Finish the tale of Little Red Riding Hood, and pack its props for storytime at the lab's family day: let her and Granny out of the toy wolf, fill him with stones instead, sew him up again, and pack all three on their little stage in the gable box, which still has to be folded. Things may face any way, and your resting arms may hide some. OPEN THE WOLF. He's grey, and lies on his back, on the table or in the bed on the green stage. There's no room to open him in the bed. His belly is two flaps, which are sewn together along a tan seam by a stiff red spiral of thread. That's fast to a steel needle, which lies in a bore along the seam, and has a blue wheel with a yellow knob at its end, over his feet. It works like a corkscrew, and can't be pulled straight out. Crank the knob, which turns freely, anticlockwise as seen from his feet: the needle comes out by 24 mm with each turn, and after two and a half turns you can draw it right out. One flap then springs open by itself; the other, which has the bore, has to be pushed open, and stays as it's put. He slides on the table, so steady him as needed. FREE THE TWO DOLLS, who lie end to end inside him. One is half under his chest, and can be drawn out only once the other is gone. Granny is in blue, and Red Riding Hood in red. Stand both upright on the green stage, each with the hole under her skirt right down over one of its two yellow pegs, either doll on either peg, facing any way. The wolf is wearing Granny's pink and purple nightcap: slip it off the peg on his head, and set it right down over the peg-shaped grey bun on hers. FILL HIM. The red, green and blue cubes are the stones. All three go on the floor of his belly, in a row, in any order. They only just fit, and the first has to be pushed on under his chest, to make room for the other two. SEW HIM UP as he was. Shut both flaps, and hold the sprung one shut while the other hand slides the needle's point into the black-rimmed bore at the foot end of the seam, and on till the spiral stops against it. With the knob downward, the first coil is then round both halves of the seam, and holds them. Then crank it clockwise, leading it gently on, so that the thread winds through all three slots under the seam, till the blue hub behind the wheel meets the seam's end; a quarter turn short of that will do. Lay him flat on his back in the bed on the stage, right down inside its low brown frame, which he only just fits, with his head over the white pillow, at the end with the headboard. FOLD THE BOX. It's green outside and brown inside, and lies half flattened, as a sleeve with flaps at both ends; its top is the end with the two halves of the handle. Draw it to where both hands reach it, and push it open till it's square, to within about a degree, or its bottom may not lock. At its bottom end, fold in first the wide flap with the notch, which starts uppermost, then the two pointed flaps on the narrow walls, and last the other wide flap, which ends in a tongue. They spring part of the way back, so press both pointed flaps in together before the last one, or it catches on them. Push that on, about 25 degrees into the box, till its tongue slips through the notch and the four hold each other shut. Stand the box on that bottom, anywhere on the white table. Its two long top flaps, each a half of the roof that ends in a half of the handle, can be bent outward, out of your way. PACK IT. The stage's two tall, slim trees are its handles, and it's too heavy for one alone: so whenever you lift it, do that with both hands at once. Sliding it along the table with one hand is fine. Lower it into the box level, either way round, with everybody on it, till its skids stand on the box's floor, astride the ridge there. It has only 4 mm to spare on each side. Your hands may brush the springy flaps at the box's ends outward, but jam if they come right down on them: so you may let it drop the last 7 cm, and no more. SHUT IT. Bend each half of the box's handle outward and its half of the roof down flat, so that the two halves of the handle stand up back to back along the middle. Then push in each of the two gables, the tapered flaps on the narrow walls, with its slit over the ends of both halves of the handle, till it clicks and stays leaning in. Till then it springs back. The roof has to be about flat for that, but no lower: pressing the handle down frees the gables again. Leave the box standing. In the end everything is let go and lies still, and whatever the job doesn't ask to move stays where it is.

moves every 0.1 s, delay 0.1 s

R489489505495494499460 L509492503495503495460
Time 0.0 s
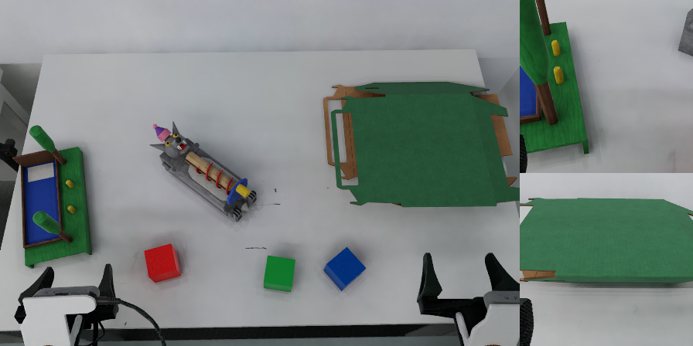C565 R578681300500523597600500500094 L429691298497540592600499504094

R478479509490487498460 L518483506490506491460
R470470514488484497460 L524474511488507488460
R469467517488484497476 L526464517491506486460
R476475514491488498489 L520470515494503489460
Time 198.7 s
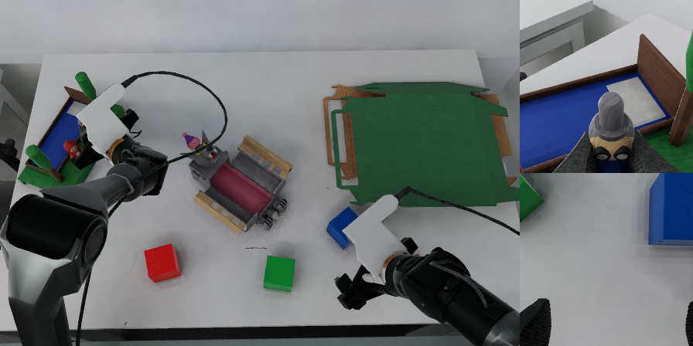C565 R541696299476593528577501564075 L417699371432541561567499575020

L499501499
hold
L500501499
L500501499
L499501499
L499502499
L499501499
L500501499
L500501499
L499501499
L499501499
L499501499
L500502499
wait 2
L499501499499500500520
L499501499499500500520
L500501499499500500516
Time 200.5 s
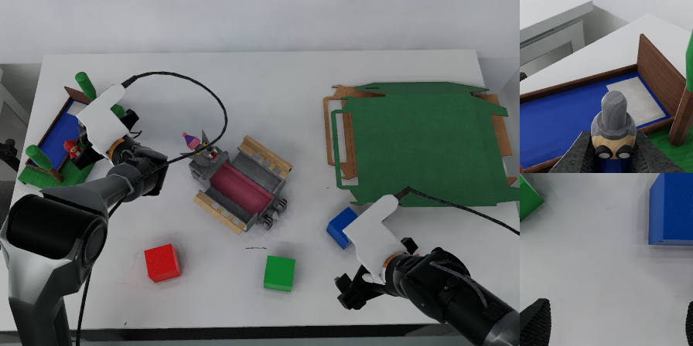C565 R541696299476593528577501564075 L417700371432541561567499574031

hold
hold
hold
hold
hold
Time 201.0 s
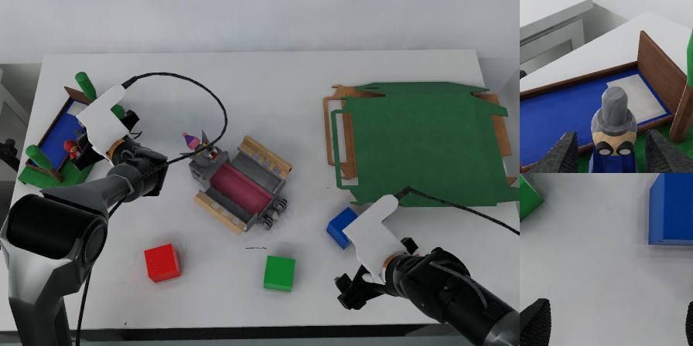C565 R541696299476593528577501564075 L417700371433541561567499574040

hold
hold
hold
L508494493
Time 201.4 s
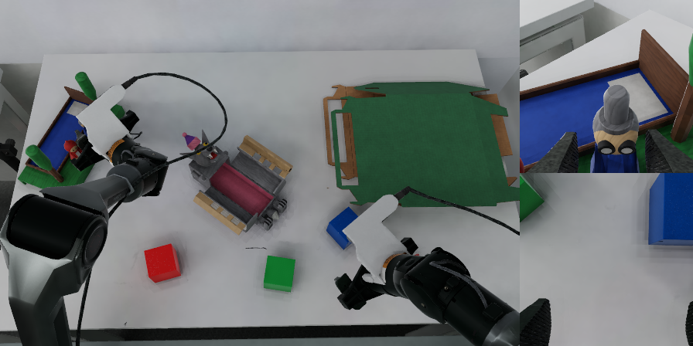C565 R541696299476593528577501564075 L417700371432542561567499575040

L516489487
L524482490502503498500
L528477497505505495500
L529476509508508491500
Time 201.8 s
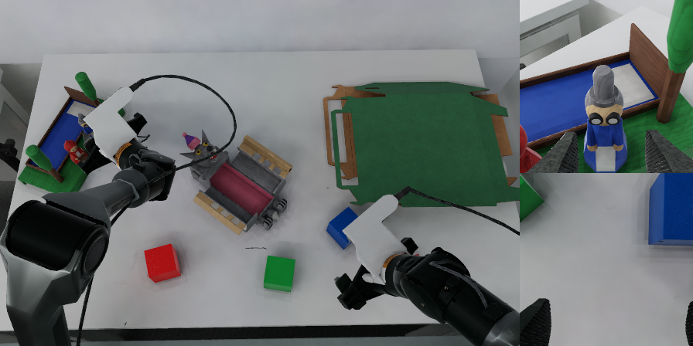C565 R541696299476593528577501564075 L423697369434542562568498573040

L531477518510510488500
L527482520509509489500
L529479524511511488495
L532476526512512487495
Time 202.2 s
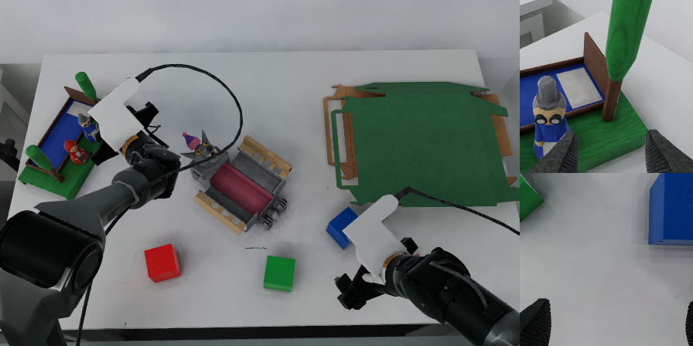C565 R541696299476593528577501564075 L431692372444544571573485567039

L529477523511511489500
L531475523511512488500
L535473523511513487500
L532474521509512488500
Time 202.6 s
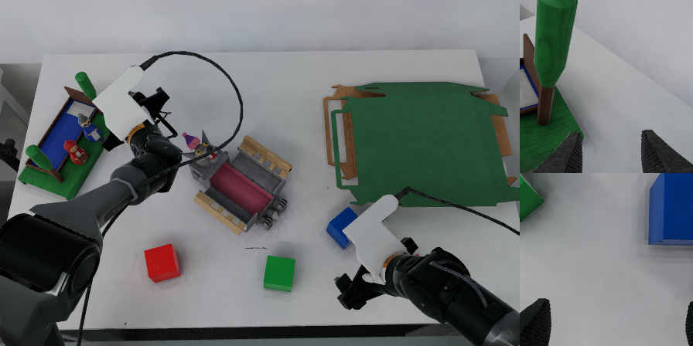C565 R541696299476593528577501564075 L439687379458542580576469557035

L535473519509512487500
L538471517508514486500
L536473515507513487500
L538471514507514487500
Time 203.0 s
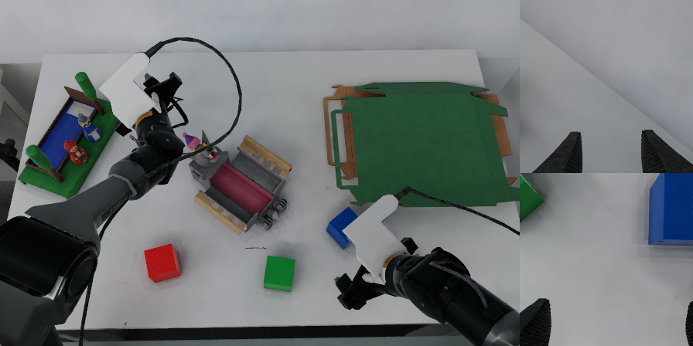C565 R541696299476593528577501564075 L449682384473541587577455545035

L541469514507515486500
L538470512507513487500
L541470509505514486500
L543470507504516485500
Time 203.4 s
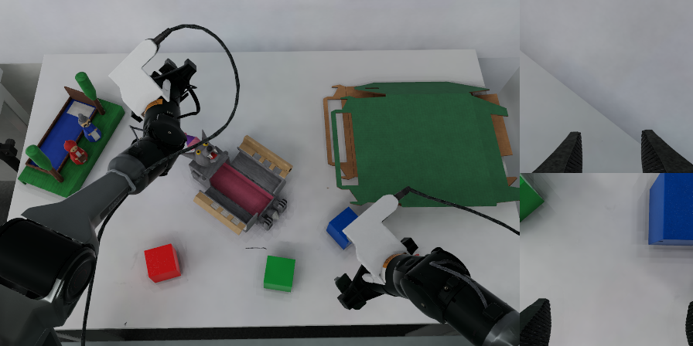C565 R541696299476593528577501564075 L460676388490539591575443533035

L539472505503515486500
L541471502501515486500
L543471500500516486500
L538472499500514487500
